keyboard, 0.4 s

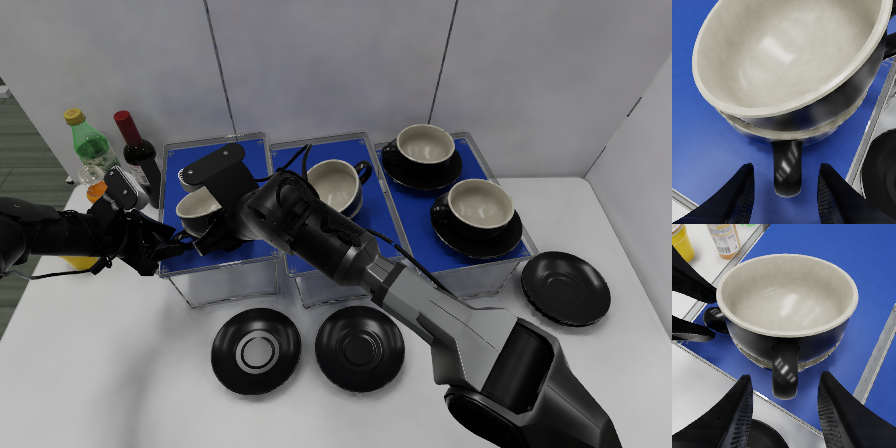R -150 486 384, -44 74 51, 75 -1 66, 36. L -262 550 395, 55 71 43, 63 -1 -78, 35. Camera 732, 0 79 61, 100 0 0

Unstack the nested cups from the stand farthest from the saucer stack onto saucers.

R> a8 f15 w9 L> d4 f7 w5
